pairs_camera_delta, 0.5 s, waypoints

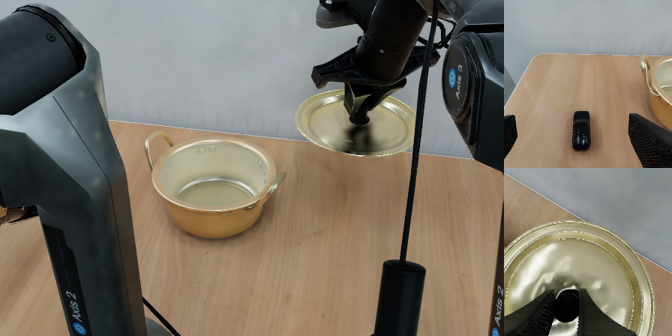R 140 -88 820, -15 52 84, 93 -21 29, 22. L -257 13 760, 12 -16 98, 99 7 -11, 99. Camera 590, 0 -79 -62

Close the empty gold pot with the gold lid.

R: position x=-68 y=-6 z=-23 rotation rx=+0.8 ry=-2.6 rz=-2.4 grip=-21 | L: position x=+5 y=+5 z=+1 rotation rx=-0.8 ry=+0.9 rz=+0.1 grip=+1
